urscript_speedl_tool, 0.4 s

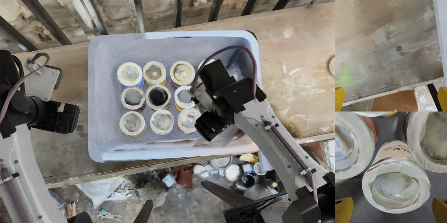R 139 777 123, 0 100 -3, 74 2 67, 79. L -275 633 119, -7 98 18, 97 11 -20, 94. Camera 885, 0 98 19, 100 0 0

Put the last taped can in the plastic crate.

speedl(in_tool([-0.046, 0.055, -0.208, -0.01, 0.00, 0.17]), a=5) # right
rq_move(0) # right
speedl(in_tool([0.000, 0.000, 0.000, 0.00, 0.00, 0.00]), a=5) # left
rq_move(0) # left
